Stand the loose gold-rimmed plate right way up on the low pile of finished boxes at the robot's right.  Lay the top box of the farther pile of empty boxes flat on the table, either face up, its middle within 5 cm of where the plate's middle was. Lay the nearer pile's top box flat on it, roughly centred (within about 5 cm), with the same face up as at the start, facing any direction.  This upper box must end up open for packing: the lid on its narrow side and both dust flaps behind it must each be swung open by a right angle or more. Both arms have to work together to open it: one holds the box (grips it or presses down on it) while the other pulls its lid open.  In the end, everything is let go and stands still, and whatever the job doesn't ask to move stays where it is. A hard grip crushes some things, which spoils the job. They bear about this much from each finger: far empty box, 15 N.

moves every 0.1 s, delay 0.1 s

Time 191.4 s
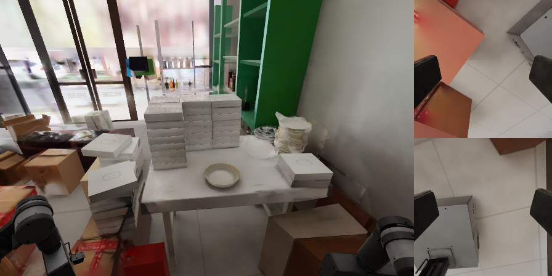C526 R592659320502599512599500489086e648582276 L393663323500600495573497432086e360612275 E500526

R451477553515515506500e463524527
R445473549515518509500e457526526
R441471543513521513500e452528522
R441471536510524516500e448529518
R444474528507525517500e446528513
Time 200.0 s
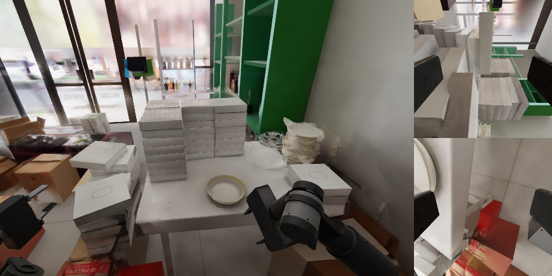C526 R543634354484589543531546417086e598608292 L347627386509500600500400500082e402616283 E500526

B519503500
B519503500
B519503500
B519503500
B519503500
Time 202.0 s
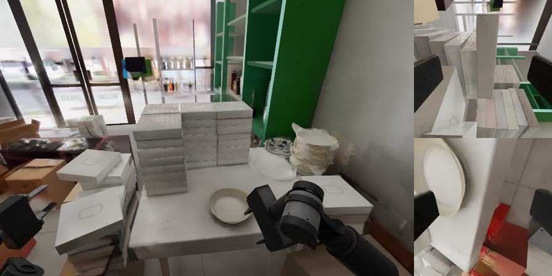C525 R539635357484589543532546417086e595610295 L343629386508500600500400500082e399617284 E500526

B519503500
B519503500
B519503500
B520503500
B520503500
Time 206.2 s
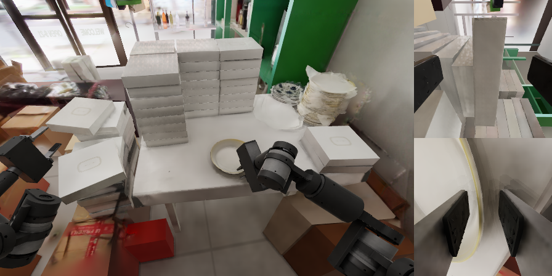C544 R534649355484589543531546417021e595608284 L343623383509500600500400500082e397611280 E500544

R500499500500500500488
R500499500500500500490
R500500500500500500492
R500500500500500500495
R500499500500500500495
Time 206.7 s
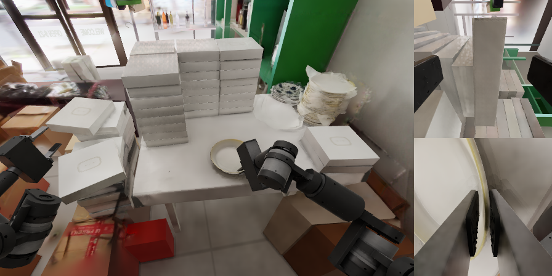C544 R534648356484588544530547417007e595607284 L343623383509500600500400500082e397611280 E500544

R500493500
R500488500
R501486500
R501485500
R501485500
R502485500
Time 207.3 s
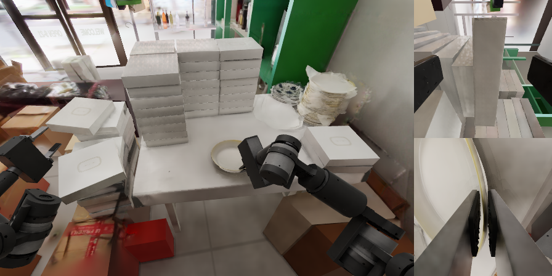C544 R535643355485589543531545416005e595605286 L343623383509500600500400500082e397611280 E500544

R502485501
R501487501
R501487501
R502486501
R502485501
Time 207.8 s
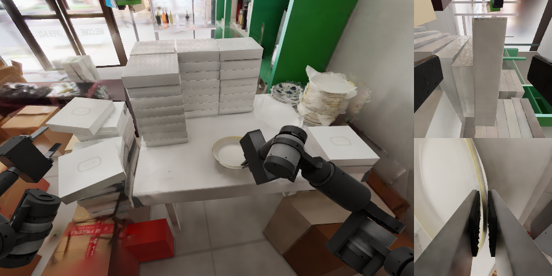C544 R536637355485589542531545416005e594602288 L343623383509500600500400500082e397611280 E500544

R502484501
R502484501
R503485501
R502486501
R502486501
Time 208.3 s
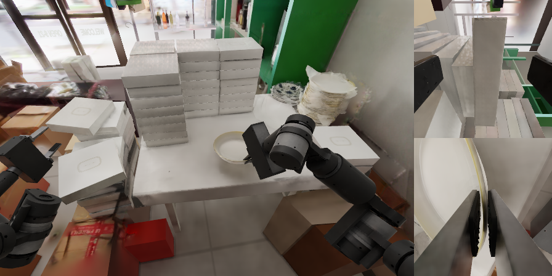C544 R537630355485589542531545416005e594599291 L343623383509500600500400500082e397611280 E500544

R502485501
R503485501
R503485501
R503485501
R502485501
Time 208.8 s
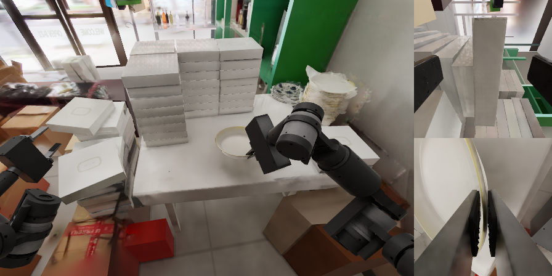C544 R538623355485589542530545416005e594596293 L343623383509500600500400500082e397611280 E500544

R502485501e494496502
R502485501e494496502
R501490501
R501495501
R500498500
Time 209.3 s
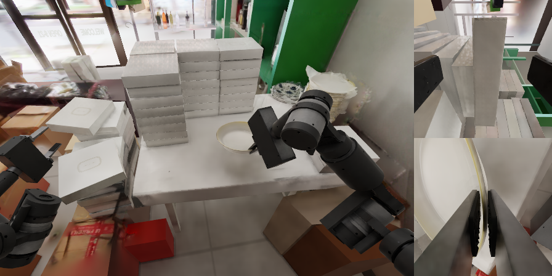C544 R539617355485589543530545416005e592593295 L343623383509500600500400500082e397611280 E500544

hold
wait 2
R504499502e502500500
R514499507e506501500
R528500514500501500495e513501499
R544500519499502499495e519501499
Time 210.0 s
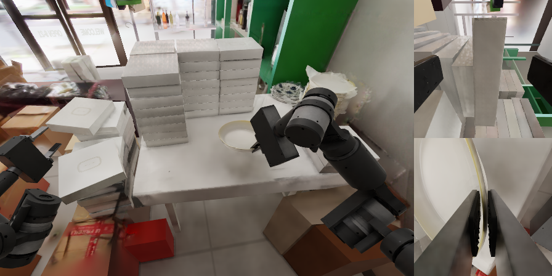C544 R543616357485589543531545416005e594594295 L343623383509500600500400500082e397611280 E500544

R557500521e523502498
R567499521e528503497
R576500519499502500495e531502495
R583501515e533501494
R587501510e534501492
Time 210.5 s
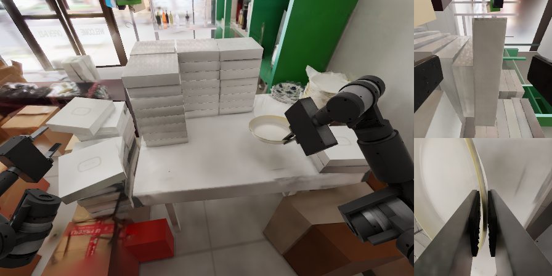C544 R577617367486590541530544415005e608595293 L343623383509500600500400500082e397611280 E500544

R588501505e533501490
R586501499501501502495e532501489
R582501494502501502495e531501487
R576501490502500502495e528500487
R567500487503500501495e525499488
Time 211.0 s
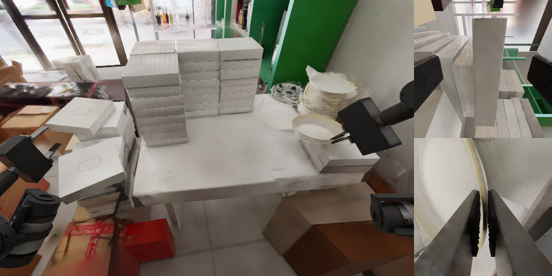C544 R621618368485589543530545416005e624596287 L343623383509500600500400500082e397611280 E500544

R557499486503500501495e521500488
R545500487502500501495e517499490
R532500490502500501495e512499492
R519500494e507500495
R507499498e502500498
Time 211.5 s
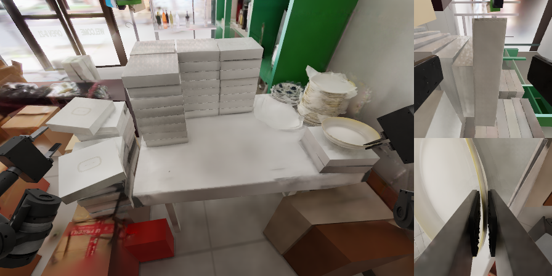C544 R646618361483587546530549418005e634596282 L343623383509500600500400500082e397611280 E500544

hold
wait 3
R500501500 L503498505500500500495
R500503500 L507496510500501500495
R500502500 L507496510500501500495
R500503500 L506497510500500500495
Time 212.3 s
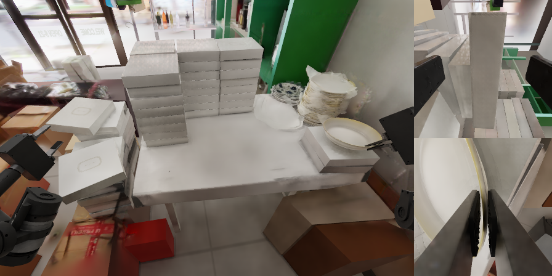C544 R647619361483587546529549418005e634596282 L345622385510500600500400500078e398610281 E500544

R500504500 L505497512500500500495
R500505500e506502493 L506496513500500500495
R500505500e507502492 L506497513500500500495
R501504500 L504497510500500500495
R500504501 L502498510500500500495
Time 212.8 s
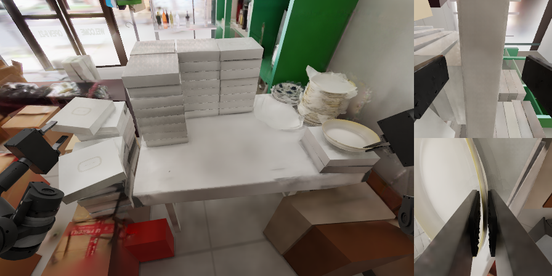C544 R647621361483587546530549418005e636597279 L347621391510500600500400500070e398608283 E500544

R499507500 L502499512
R500508500 L502499514
R500505500 L501499510
R500505500 L500499510
R500507501 L501499512
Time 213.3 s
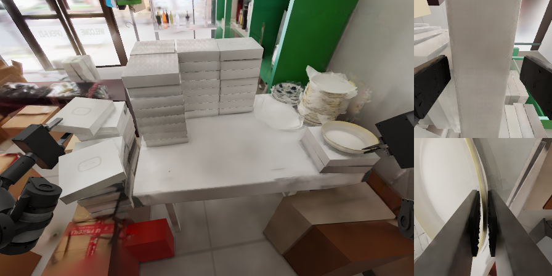C544 R647624362483587547530550418005e636598278 L349621397510501599499400501067e397606285 E500544

R500507500e504503492 L501499513
R500506500e505503492 L501499511
R500506499 L500498509
R500503499500500500525 L500499505501500500495
R500501499500500500525 L500499502501500500495
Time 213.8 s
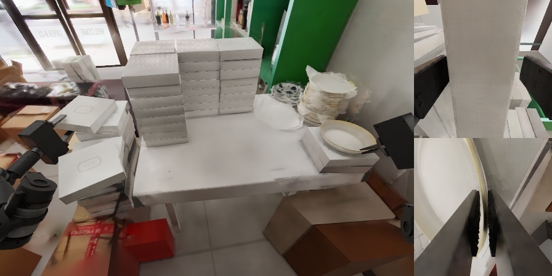C544 R647626362483586548530551419012e637599276 L350621403510500599499400500066e394604287 E500544

R500500499500500500511 L500499500500500500495
L500500500500500500495
L500500500500500500495
L500499500500500500495
L500499500500500500495
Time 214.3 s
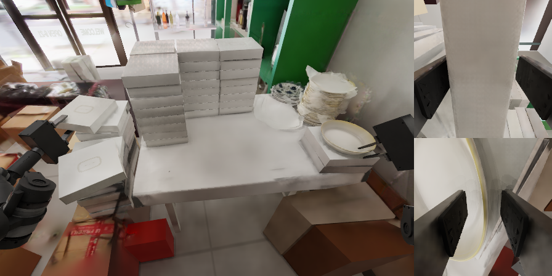C544 R647627362483586548530550419029e637600276 L350621403510500599499400500058e394603287 E500544

L500500500500500500495
L500500500500500500495
L500499500500500500495
L500499500500500500495
L500500500500500500495
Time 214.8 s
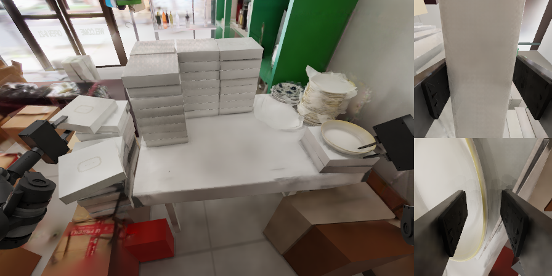C544 R647627362483586548530550419029e637600276 L350621403510500599499400500050e394603287 E500544

L500500500500500500495
L500499500500500500495
L500499500500500500495
hold
hold
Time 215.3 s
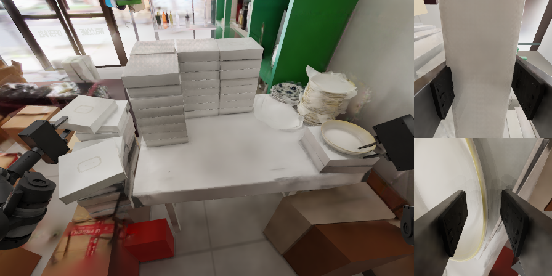C544 R647627362483586548530550419029e637600276 L350621403510500599499400500043e394603287 E500544

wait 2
R501496498 L500496499
R501491496 L499492499
R501488494501500500507 L500489498
R502487494502500501507 L500488498
R503488494502500501500 L500488498
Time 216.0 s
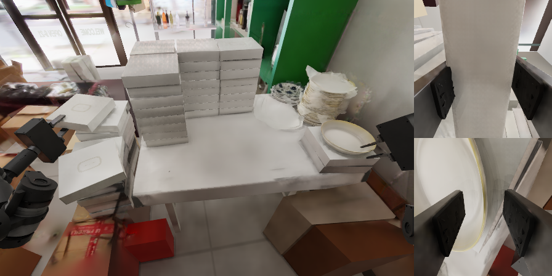C544 R647624360483586548530551419035e637599276 L348617402510500600499400500043e395603287 E500544

R503487493503500501500 L500488498
R501492496 L500493499
R501492496502500501513 L500492499
R502489494504500501513e508500491 L500489498
R503487493505500501500e509501488 L500487498
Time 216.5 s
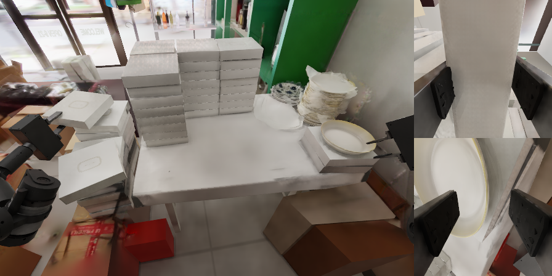C544 R648618357481583552529556422047e639600274 L348613401510500600500400500043e397602288 E500544

R503489494504500501500 L500488498
R502490495504500502506 L501489498
R502491496504500502506 L501490499
R501495498 L500494500
hold
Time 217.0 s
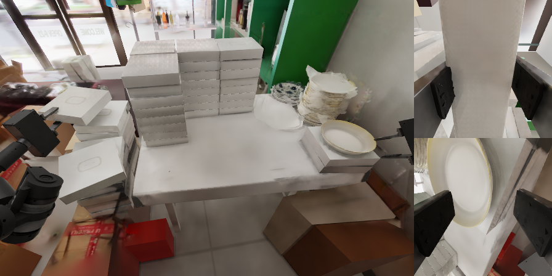C544 R649613355479578558527562426054e642601270 L348607401510500600500400500043e399602289 E500544

hold
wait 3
L500498497e499502498
L501492488501504501500e493508493
L504485478503508502500e485515486
L513480468503513503500e479521478
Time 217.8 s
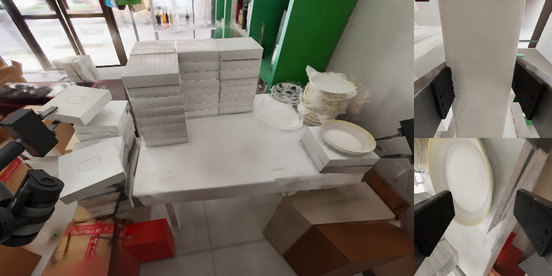C544 R649613355479578559527562427054e642601270 L350604397514499599500400499043e397604286 E500544

L529480460502519505500e475523472
L545483453501523507500e473523467
L561490446498527507500e473522464
L571500441495531508500e473517464
L572509437492531508500e474512466
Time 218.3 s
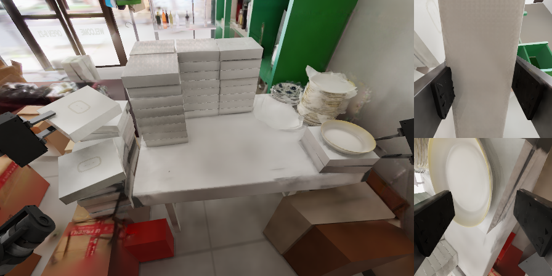C544 R649613355479578559527562427054e642601270 L372596373552501585508400496043e384615271 E500544

L565514438491528507500e479509470
L550515448493522506500e485506476
L529510467495513503500e491503486
L510504487498505501500e496501495
L501501498
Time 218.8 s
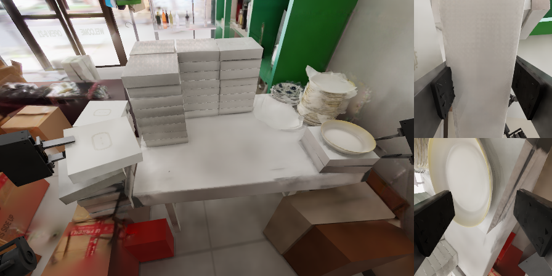C544 R649613355479578559527562427054e642601270 L397601348580515558517401503043e376619259 E500544

hold
hold
hold
L510500500500501501500e507501504
L534501501499504501500e527504513
L560498501499507502500e549505523
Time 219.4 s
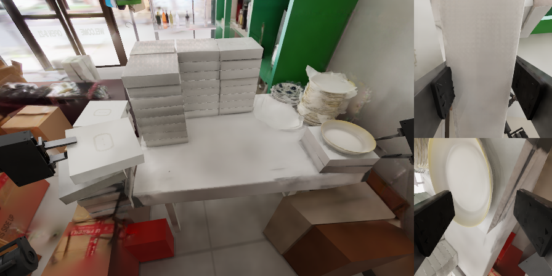C544 R649613355479578559527562427054e642601270 L400602348581516557518402503043e379619261 E500544

L573489500500507503500e564500528
L572480498501506502500e568494527
L560477497502504501500e560490521
L537481498e540491512
L515491499e516495505
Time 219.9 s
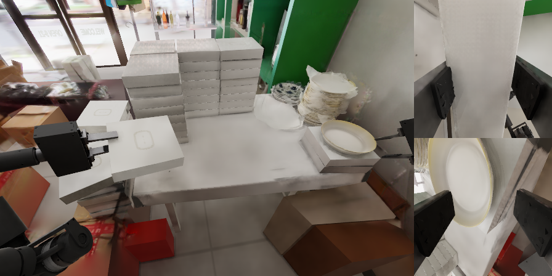C544 R649613355479578559527562427054e642601270 L434594347586519548522402500043e407618272 E500544

L503498500
hold
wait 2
L502501502e500500499
L508504507498499499500e502502496
L515509513496497499500e503505492
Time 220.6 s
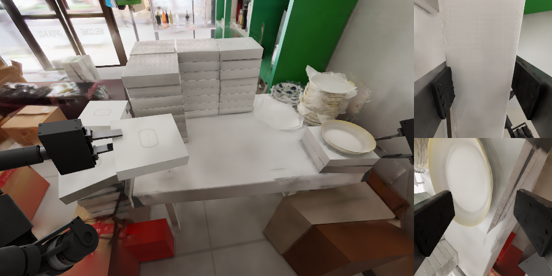C544 R649613355479578559527562427054e642601270 L436594348585519548522402500043e411618273 E500544

L523515518494496499500e504508489
L531519520494496499500e506509486
L538521520494495499500e508510484
L544521519495495498500e509510482
L548519515497495498500e510510480
